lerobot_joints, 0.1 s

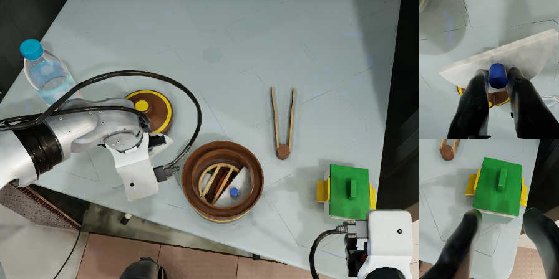R joints 29 -64 -33 -46 81 55 -25, 237 -250 115, 79 -3 -62, 7 -99 14, 34. L joints -89 49 -96 15 7 -20 -59, 338 113 96, 22 1 -97, -38 92 -8, 15. Camera 88 -32 681, 43 5 -90, 11 -99 0
{"right_j1.pos": 29.1, "right_j2.pos": -64.1, "right_j3.pos": -32.5, "right_j4.pos": -46.4, "right_j5.pos": 81.4, "right_j6.pos": 54.6, "right_j7.pos": -25.4, "right_grip.pos": 48, "left_j1.pos": -89.4, "left_j2.pos": 49.0, "left_j3.pos": -95.6, "left_j4.pos": 14.7, "left_j5.pos": 7.4, "left_j6.pos": -20.4, "left_j7.pos": -59.0, "left_grip.pos": 21}

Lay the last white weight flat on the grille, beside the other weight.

{"right_j1.pos": 29.1, "right_j2.pos": -64.1, "right_j3.pos": -32.5, "right_j4.pos": -46.4, "right_j5.pos": 81.4, "right_j6.pos": 54.6, "right_j7.pos": -25.4, "right_grip.pos": 49, "left_j1.pos": -96.2, "left_j2.pos": 56.4, "left_j3.pos": -90.1, "left_j4.pos": -4.8, "left_j5.pos": 2.1, "left_j6.pos": -4.4, "left_j7.pos": -62.9, "left_grip.pos": 0}
